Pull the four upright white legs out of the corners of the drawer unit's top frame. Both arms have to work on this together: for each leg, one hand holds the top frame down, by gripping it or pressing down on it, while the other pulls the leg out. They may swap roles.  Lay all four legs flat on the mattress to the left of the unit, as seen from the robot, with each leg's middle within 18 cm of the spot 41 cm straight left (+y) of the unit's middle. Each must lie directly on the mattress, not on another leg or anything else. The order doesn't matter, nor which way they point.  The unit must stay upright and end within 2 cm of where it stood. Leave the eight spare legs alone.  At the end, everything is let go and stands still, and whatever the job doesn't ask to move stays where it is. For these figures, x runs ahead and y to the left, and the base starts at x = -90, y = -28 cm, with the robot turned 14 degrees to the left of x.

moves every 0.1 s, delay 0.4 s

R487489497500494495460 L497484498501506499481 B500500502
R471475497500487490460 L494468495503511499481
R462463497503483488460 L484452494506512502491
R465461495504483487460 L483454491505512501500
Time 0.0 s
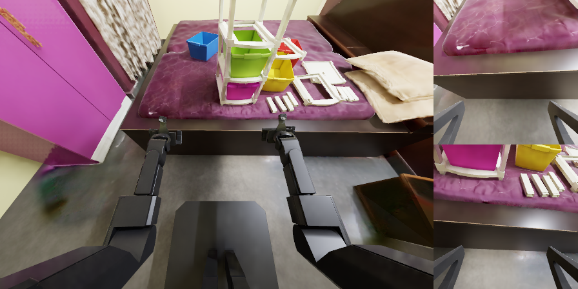C560 R571627352509551585599485498099e577605234 L433632350490556582599514503100e426605232

R467465493503484487460 L486458491504512500500
R465464494504484487468 L487459491503512500500
R464462495505484487488 L486458491504512500500
R464461495505484488500 L486458492504512500500
R465457499506484488500 L486459492503512500500
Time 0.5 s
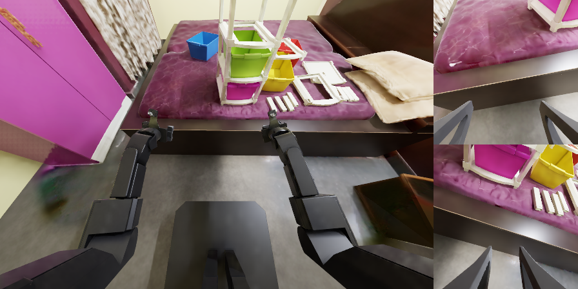C560 R560618347500552586591465521012e583605233 L435616347514552584597510478080e415601230

R465454500507484487500 L487457494504512500500
R465456498507483487500 L487455496504511500500
R464458497507483488500 L487453498505512500500
R466459497508484488500 L488452499505512500500
R465459496508484488500 L485456498503511499500
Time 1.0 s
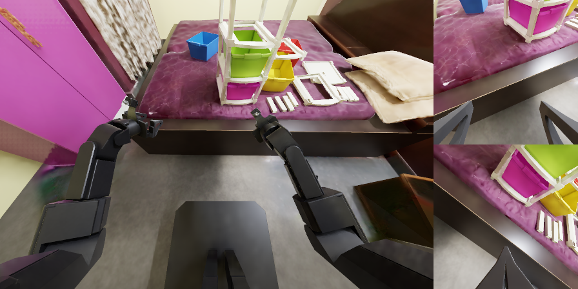C560 R543606343489552585573446542000e588602239 L431598342537548580589506455080e399591230

R465459495508484488500 L485458498503511499500
R465459495508484488500 L482461499502510499500
R465460494508484489500 L483461499501511499500
R464460494509484489500 L484462499501511499500
R463461493509484489500 L485464499500510499500
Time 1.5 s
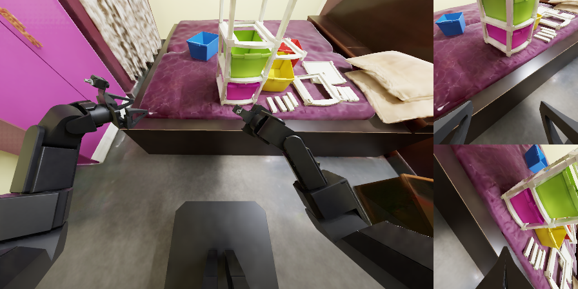C560 R526591341477550584545429554000e590597253 L428576338558541570575505434080e385578233

R461460492509484490500 L486466499500511498500
R458459491509483491500 L486465499500511499500
R457459490509482491500 L484465500499510499500
R459460491510484491500 L485465499499510499500
R459461491510484491500 L485466500499510498500
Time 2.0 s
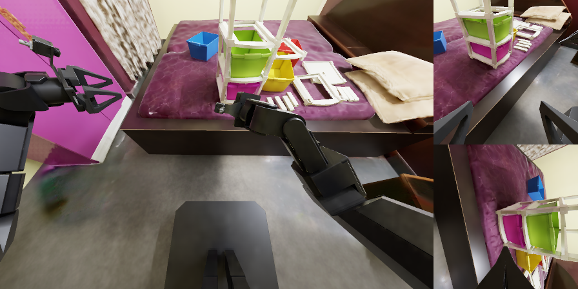C560 R511577339468549581512417554000e588589271 L423555334576535555557504418080e375561239

R458464490509483490500 L485466499499510498500
R461464493510484490500 L484466500499510499500
R476478497506491494500 L488481502499504500500
R489491499502497498500 L493496506
R496501499 L497506502
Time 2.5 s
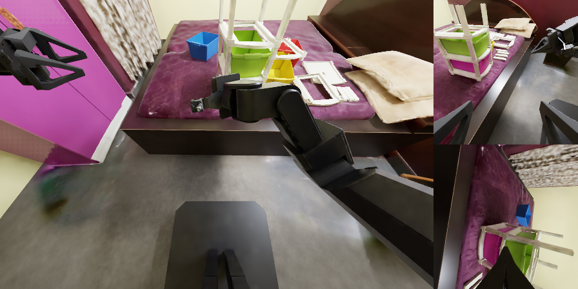C560 R493561335453545576482411542000e581578288 L419535331589530534536501407080e369545246

R496502499 L497505501
R496501499 L497505501
R497501499 L497505501
R497501498 L498505501
R497500499 L498504500
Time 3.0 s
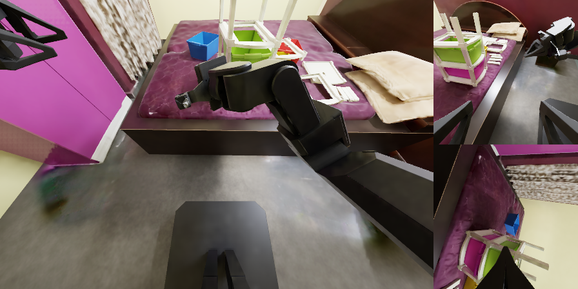C560 R488554335450543575475410535000e577571295 L417529331591529530531501405080e369538250

R498499499 L499503500
hold
hold
B505498499
B509496498
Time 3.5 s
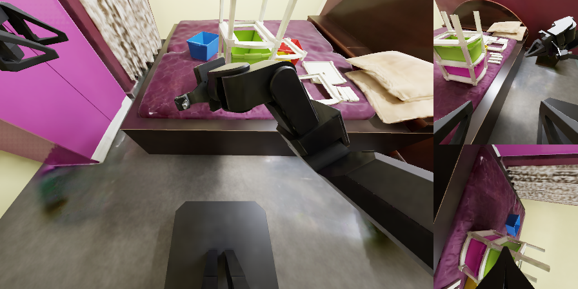C560 R487555334450544575474410536000e576571296 L416530331591530531532500405080e369538250

B513493498
B517491497
B518491497
B519490497
B519491497
B519490497
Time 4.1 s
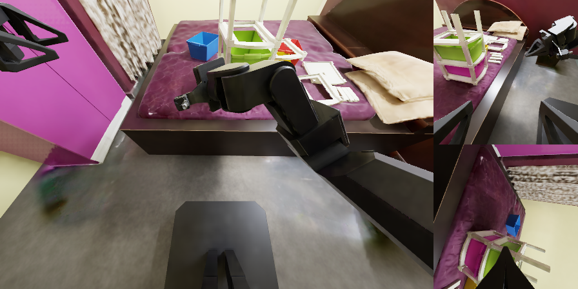C560 R484554336449544574474410535000e574570299 L413529332590530532533500406080e367536250

B519490497
B518490497
B518490496
B518491496
B518491497
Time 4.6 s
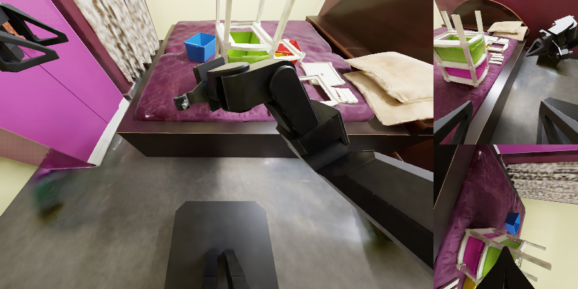C559 R487554334449544574474410535000e577570296 L416529331590530531533500405080e369536249

B519491497
B519490497
B519490497
B519490497
B519490497
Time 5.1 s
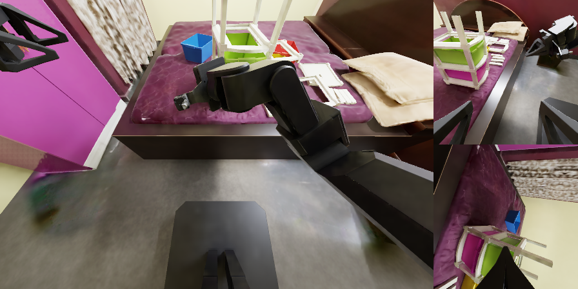C560 R488557334449544574474410535000e578572297 L417532330590530532534500406080e371539248

B518490497
B518491497
B518491496
B518491496
B519490497
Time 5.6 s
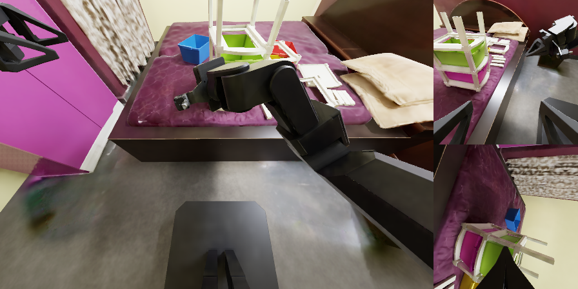C560 R487554335449544574474410535000e577569297 L417529331590530532533500406080e370536248

B519490497
B519490497
B519490497
B519491497
B518491497
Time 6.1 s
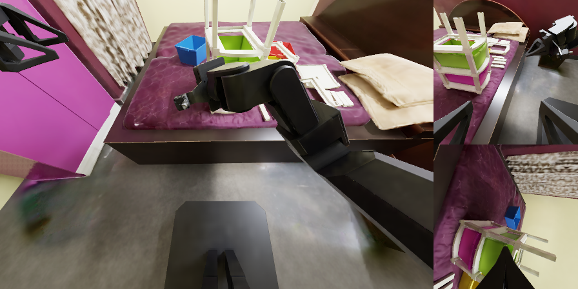C560 R488554334449544574474410535000e577570296 L417529330590530532533500406080e370537248

B518491497
B518490497
B518490496
B519490496
B519490497
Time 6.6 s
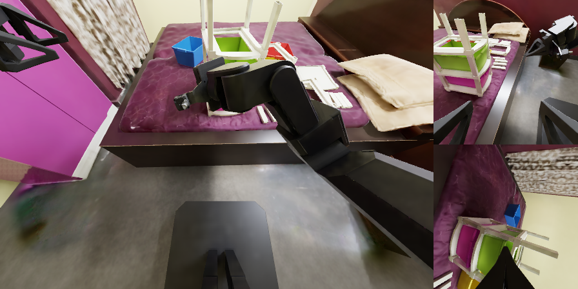C560 R488550338449544574474410535000e578566300 L418525334590530531533500406080e370533252

B519491497
B519491497
B518491497
B518490496
B518490497
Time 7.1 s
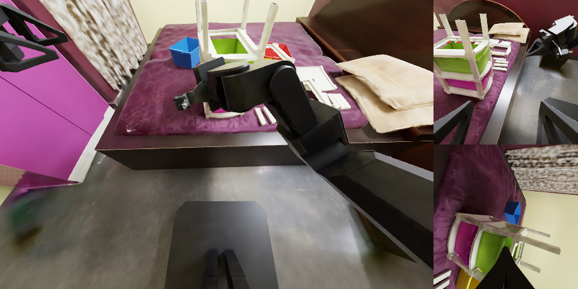C560 R487557334449544574474410535000e577573296 L417532331590530531533500405080e370540249

B518490497
B519490497
B519491497
B519491496
B519491497
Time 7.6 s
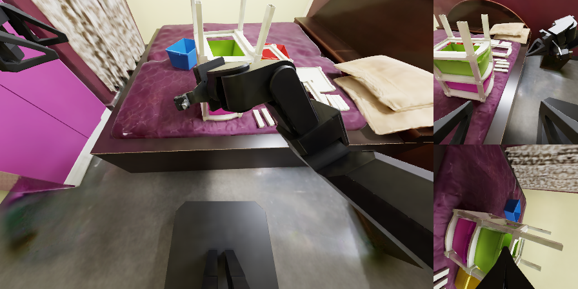C560 R490556334449544574474410535000e580572296 L419531330590530532533500406080e373538247

B518491497
B518490497
B518490497
B518490496
B519490496
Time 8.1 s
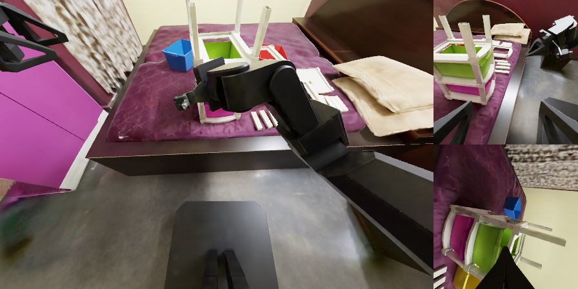C560 R491558334449544574474410535000e581574296 L421533330590530532533500406080e374541248

B519491497
B519491497
B519491497
B519490497
B518490497
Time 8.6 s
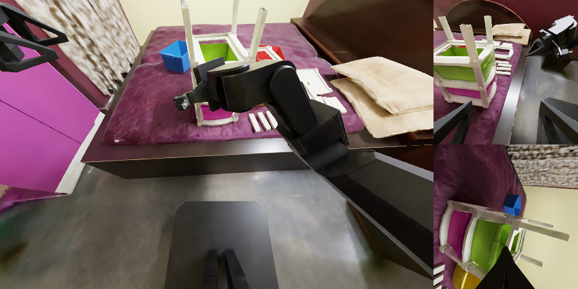C560 R488553334450544575474410536000e577569296 L417528332590530531532500405080e369536250

B518490497
B518491497
B518491497
B519491496
B519490496
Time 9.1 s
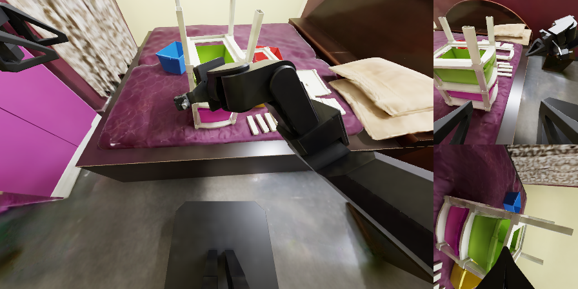C560 R487555335449544574474410535000e577571298 L417530331590530532533500406080e370537249

B519490497
B519490497
B519490497
B518491497
B518491497
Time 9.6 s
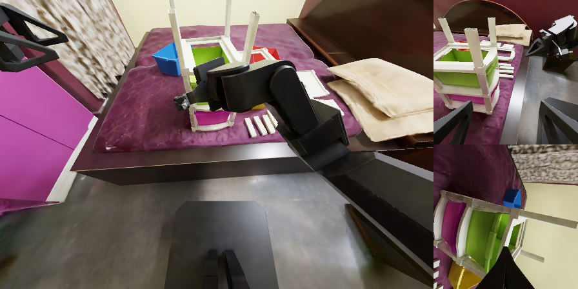C560 R489554332449544574474410535000e579570295 L419529328590530532534500406080e372537246

B518491497
B518491497
B519490497
B519490496
B519490496
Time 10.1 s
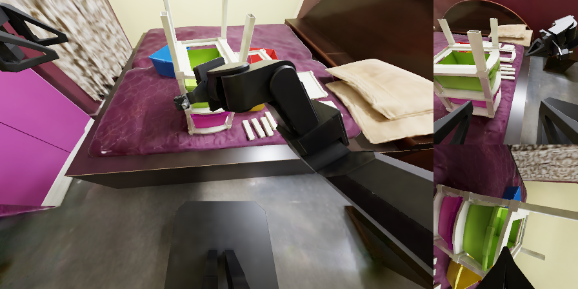C560 R485553332449544574474410535000e575569295 L415528328590530532533500406080e368536246

B519491497
B519491497
B518491497
B518491497
B518490497
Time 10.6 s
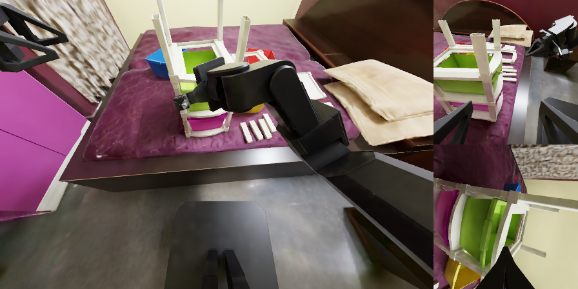C560 R488555335448544573473410535000e578571298 L418530330590530533534500406080e372538247

B518490497
B519490497
B519490496
B519491496
B519491497
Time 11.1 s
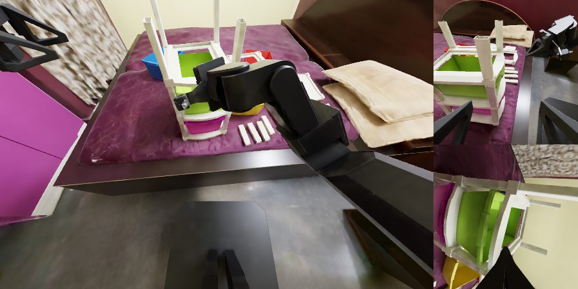C560 R490555333449544574474410535000e580571296 L420530329590530532534500406080e373538247

B519491497
B519491497
B518490497
B518490497
B518490497
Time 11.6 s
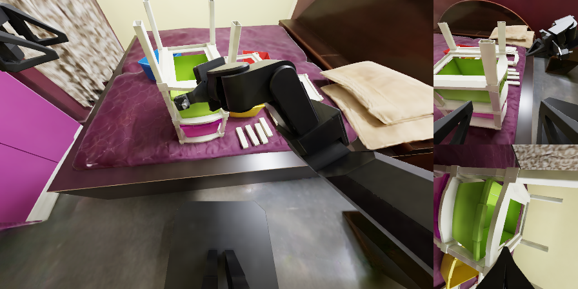C560 R489554334449544574474410535000e579570295 L419529330590530531533500406080e372537248

B518491496
B519491496
B519491497
B519491497
B519490497
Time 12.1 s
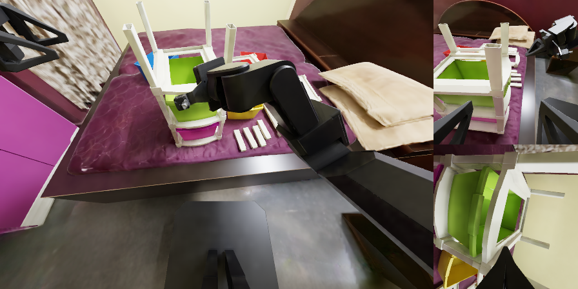C560 R488554331449544574474410535000e578569294 L418529327590530532533500406080e371536245

B518490497
B518490497
B518491496
B519491496
B519491497
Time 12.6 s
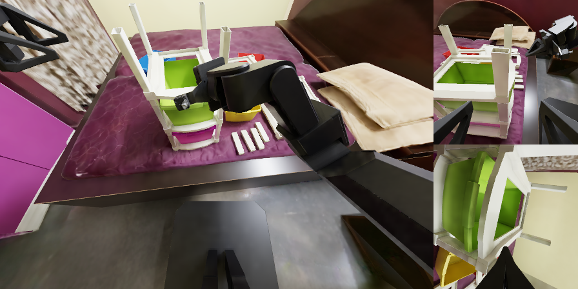C560 R488554335449544574474410535000e578570297 L418530332590530532533500406080e371537249

B519491497
B514493498
B510495499
B506497499
hold
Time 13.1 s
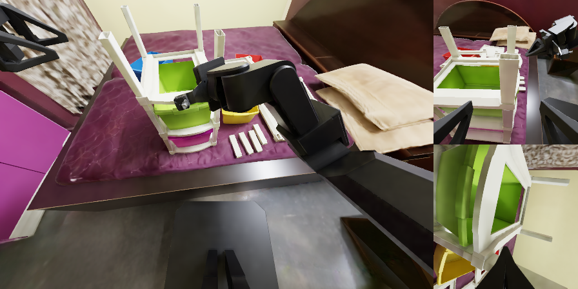C560 R488555332448544573473410535000e578571295 L418530328590530533534500406080e372537244

hold
hold
hold
R492508509 L506500499501502499500
R485515517500501501500 L511501499501503498500
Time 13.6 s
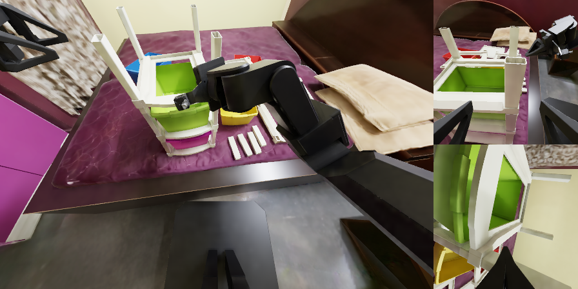C560 R485557336449544574474410535000e574573299 L414532332590530532533500406080e368540250

R482525520497502500500 L514501499501504497500
R480530517496501500500 L518503498501505497500
R484533513497501500500 L519503497501505497500
R489535508497501499500 L517504497501505497500
R492533501496500499500 L514504497501504498500
R495530498496500499500 L509503498e500499502
R498525499497500499500 L505502498e499497500
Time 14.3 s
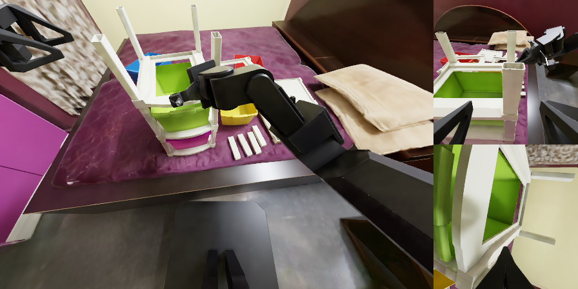C560 R478562346449540576476408532000e572573299 L419532332592526529530500405080e369541251

R499525498497500499500 L503502498
R501524498497501499500 L501498499
R501523498497501499500 L501498498
R502522499497501499500 L501498498
R503522499497501499500 L501498499
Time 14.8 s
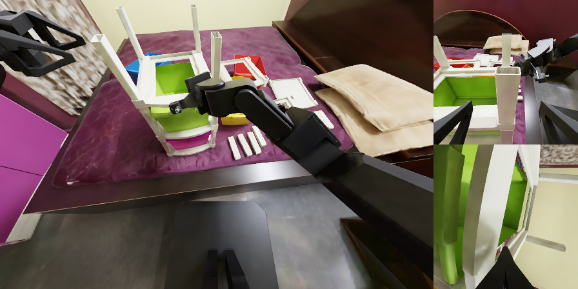C560 R476570347448541575476409533000e571575298 L422533332594522526527500404080e370543253

R504523499497501498500
R505525499496501497500
R505524499496501497500 L500498499
R506524499496501497500 L500498500
R506523499496501497500
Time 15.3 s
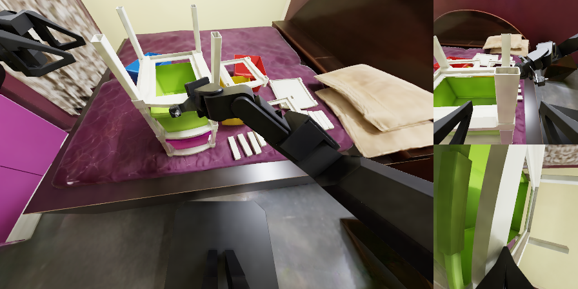C560 R475572346448539576478408533000e571576297 L422533332594523526526500404080e370543253

R506523499496501497500
R506523499496501497500
R506524499496501497500
R506523499496501497500
R506523499496501497500
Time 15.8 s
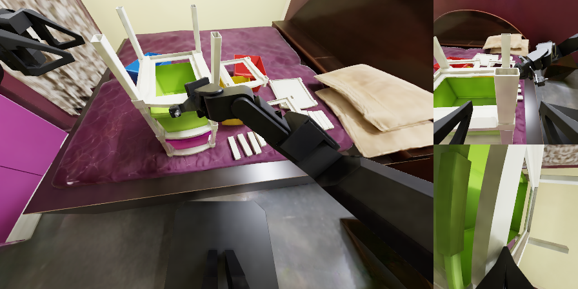C560 R474572346447539576478408532000e571577297 L422533332594523526526500404080e369543253

R506523499496501497500 L509502502
R506523499496502496500 L517504504499500499500
R506523499496502496500 L523505502
R505523499496501496500 L526507503
R505523499496501497500 L523508502
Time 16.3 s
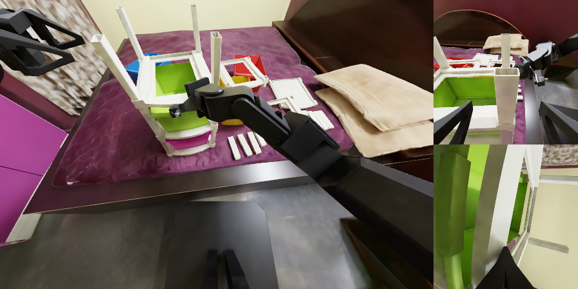C560 R474572346447539575479408532000e571577297 L423534332593525527527500404080e370543253

R505523499496501497500 L520508502
R506523499496501496500 L514507501499501499486
R506523499496501496500 L511506500499501499486
R505523499496501496500 L505505499499500499460
R505523499496501496500 L503504499499500499460
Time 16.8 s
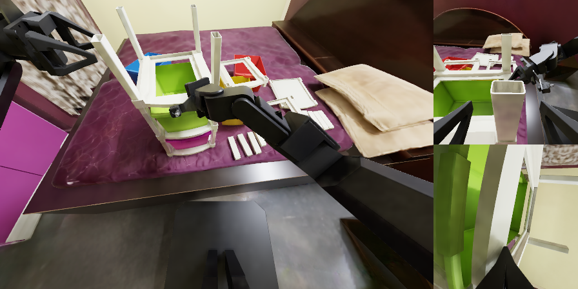C560 R474572346447539575479408532000e571577297 L433535335594524526527500404080e372547256

R505523499496501496500 L501505499499500500460
R506523499496501496500 L501506499499500500464
R505523499496501496500 L501505499499500499464
R505523499496501496500 L501506499499500499464
R505523499496501496500 L501502499
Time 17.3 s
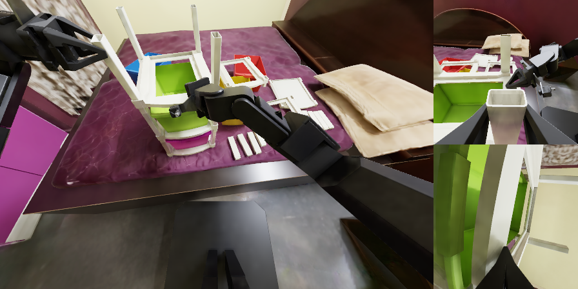C560 R474572346447539575479408532000e571577297 L435535335594524525526500403038e373549257

R505523499496501496500 L502497500
R505523499496501496500 L501488499
R505523499496501496500 L500479499
R506523499496501496500 L501471499
R505523499496501496500 L501462499503500499490
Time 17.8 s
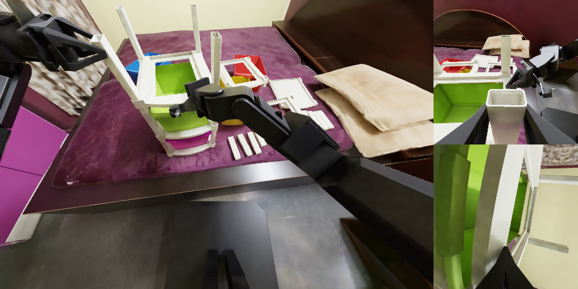C560 R474572346447539575479408532000e571577297 L435535335594523526527499404038e373549258

R505523499496501496500 L501466498504501498490
R505523498496501496500 L499468497506501497490
R505523498496501496500 L498480498505500499490
R505523499496501497500 L497492499
R505523499496501497500 L497493499
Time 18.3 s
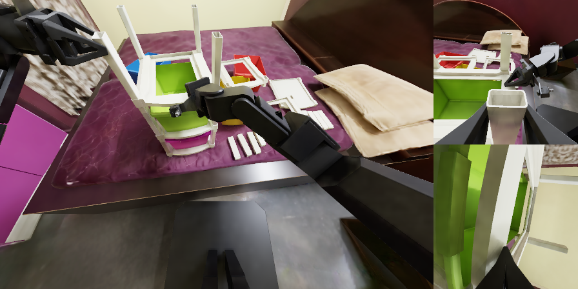C560 R475572347447538576479408532000e571577297 L437531336594525524526495404038e373546259

R506523499496501497500 L497493499
R506523499496501496500 L498494499
R506523499496501496500 L499494499
R505523499496501496500 L500496500
R505523499496501496500 L499498500
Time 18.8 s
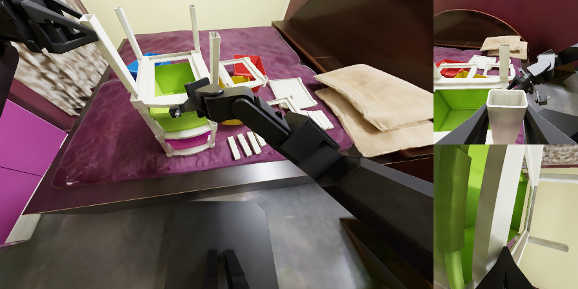C560 R474573346447538576479408532000e571577297 L436527335594524524526497403038e373545260

R505523499496501496500
R505523499496501496500
R505523499496501496500
R505523499496501496500 L493501506501493504490
R505523499496501496500 L486502512501486508490
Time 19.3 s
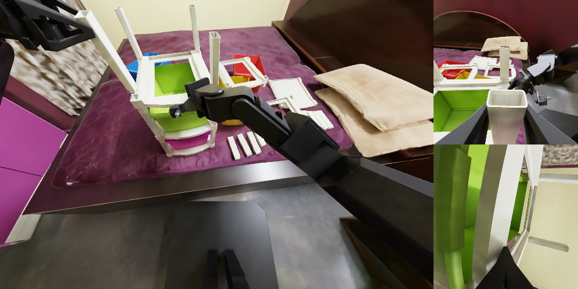C560 R474573346447538576479408532000e571577297 L436526335594523525526499403038e372544259

R505523499496501496500 L483502511501485510490
R505523499496501496500 L484507511501486511490
R505523499496501496500 L485511511501487510490
R505523499496501496500 L483515512500487511490
R505523499496501496500 L480521513498487512490
R505523499496501496500 L480524514498488512490
R505523499496501496500 L480528514498490512490
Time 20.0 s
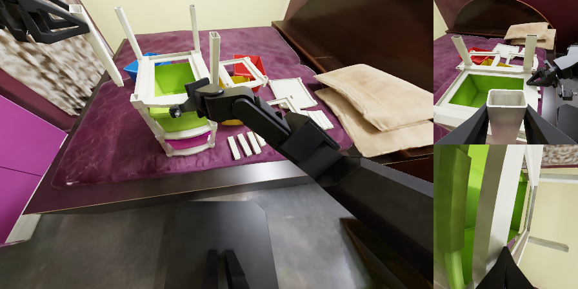C560 R474573346447538576479408532000e571577297 L427526343578537550551510414038e370542255

R505523499496501496500 L480531514497492512490
R505523499496501496500 L483528512497494509490
R505523499496501496500 L484532512497496507490
R505523499496501496500 L481537514497497509490
R505523499496501496500 L480543515495497508490
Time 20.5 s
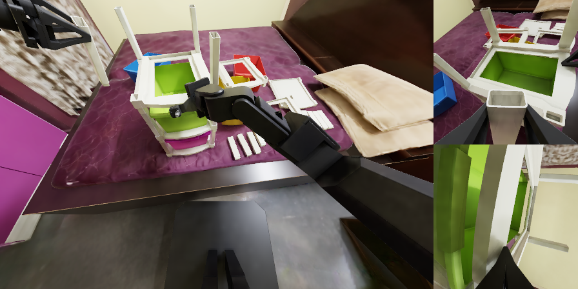C560 R474573346447538576479408532000e571577297 L416534351555552565563526427038e370541254

R505523499496501496500 L489533510495498503490
R505523499496501496500 L491535509495501503490
R505523499496501496500 L487542510497503507490
R505523499496501496500 L484547513496501506490
R505523499496501496500 L491534508496500503490
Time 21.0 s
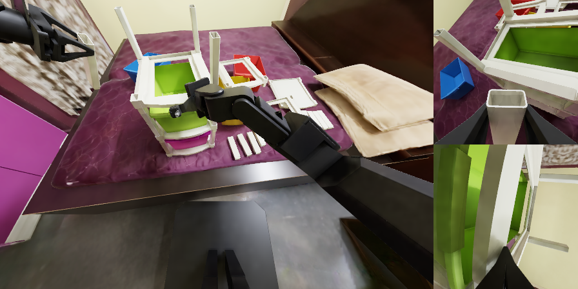C560 R474573346447538576479408532000e571577297 L407544356543559569562536431038e370543255

R505523499496501496500 L492534506496502503490
R505523499496501496500 L490542507497505506490
R505523499496501496500 L487546510497505504490
R505523499496501496500 L493531506498503501490
R505523499496501496500 L493528506498502501490
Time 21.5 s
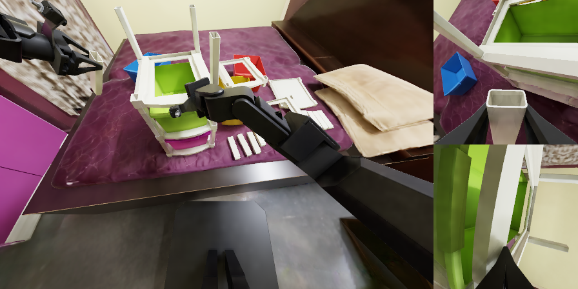C560 R474573346447538576479408532000e571577297 L401557360537565567552545427038e372545258

R505523499496501496500 L491536507500505506490
R505523499496501496500 L493543508498505505490
R505523499496501496500 L499530504497503502490
R505523499496501496500 L498531505498504504490
R505523499496501496500 L495534509501507506490
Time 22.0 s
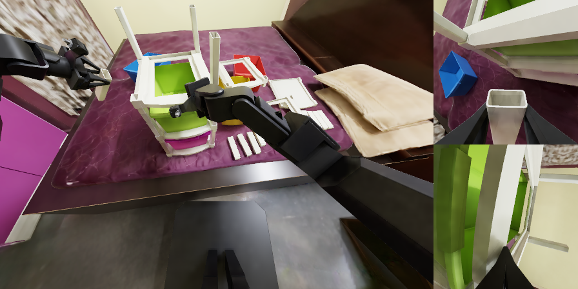C560 R474573346447538576479408532000e571577297 L395572364536568564540551424038e374548261

R505523499496501496500 L494544506498507508490
R505523499496501496500 L494532502497503506490
R505523499496501496500 L497530503498504505490
R505523499496501496500 L496535507500507507490
R505523499496501496500 L496546505498507508490
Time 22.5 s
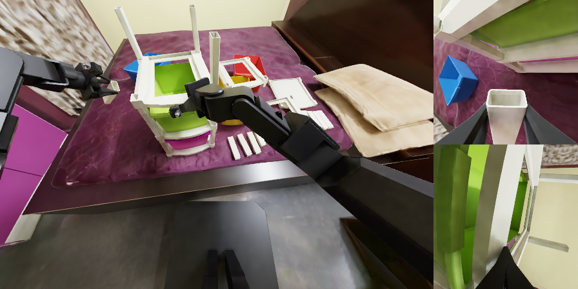C560 R474573346447538576479408532000e571577297 L391586367534570562525557422038e375547265

R505523499496501496500 L499536502497503505490
R505523499496501496500 L500534502498504505490
R505523499496501496500 L498536506501507508490
R505523499496501496500 L498546503498507509490
R505523499496501496500 L501548503498507509490
